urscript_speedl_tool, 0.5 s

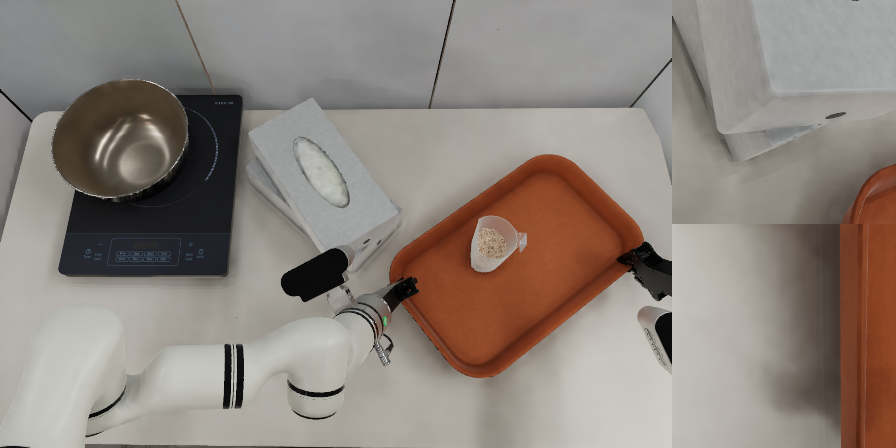R 433 792 245, -12 85 52, -50 -50 71, 8. L 72 791 209, 33 81 48, 83 -49 26, 11. Camera 858, -3 93 37, 100 3 0

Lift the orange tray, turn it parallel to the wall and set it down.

speedl(in_tool([0.049, -0.092, -0.070, 0.07, -0.19, 0.32]), a=5) # right
rq_move(255) # right
speedl(in_tool([0.006, 0.014, 0.009, -0.12, -0.16, 0.31]), a=5) # left
rq_move(255) # left
